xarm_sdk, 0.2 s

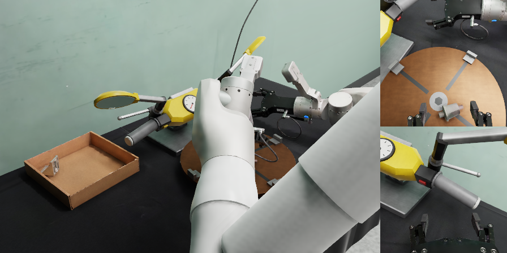R 574 -214 77, 94 31 -13, 34 -88 32, 70. L 410 7 111, 36 -61 -70, -86 -51 0, 70. Camera -103 646 613, 64 -58 -50, -67 -74 0
right.set_servo_cartesian([573.8, -213.5, 76.8, 112.6, -69.4, 87.2])
right.set_gripper_position(850)
left.set_servo_cartesian([409.8, 6.9, 111.3, 179.8, -45.2, -59.1])
left.set_gripper_position(850)

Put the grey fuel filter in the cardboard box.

left.set_servo_cartesian([399.1, 19.1, 111.2, 179.9, -45.3, -57.7])
